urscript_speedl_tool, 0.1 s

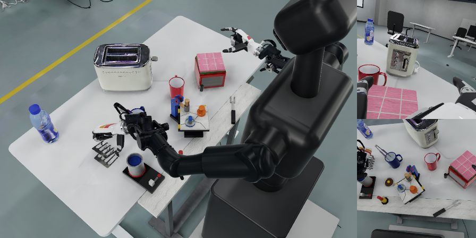R 205 908 1120, -100 1 0, -1 -24 97, 105, tips -14 68 200, -17 196 211, -23 117 143, -43 121 142, -62 127 142. L -293 1068 656, -22 92 -33, -82 0 57, 88, tips -1 94 182, 5 204 188, 14 135 130, 34 139 128, 53 146 127. Camera 1135, 0 81 59, 100 0 0

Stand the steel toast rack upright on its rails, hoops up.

speedl(in_tool([0.000, 0.000, 0.000, 0.00, 0.00, 0.00]), a=5) # right
rq_move(0) # right
set_thumb([0.000, 0.000, 0.000]) # right
set_index([0.000, 0.000, 0.000]) # right
set_middle([0.000, 0.000, 0.000]) # right
set_ring([0.000, 0.000, 0.000]) # right
set_little([0.000, 0.000, 0.000]) # right
speedl(in_tool([0.003, 0.009, 0.017, -0.02, 0.01, -0.01]), a=5) # left
rq_move(0) # left
set_thumb([0.000, 0.000, 0.000]) # left
set_index([0.000, 0.000, 0.000]) # left
set_middle([0.000, 0.000, 0.000]) # left
set_ring([0.000, 0.000, 0.000]) # left
set_little([0.000, 0.000, 0.000]) # left
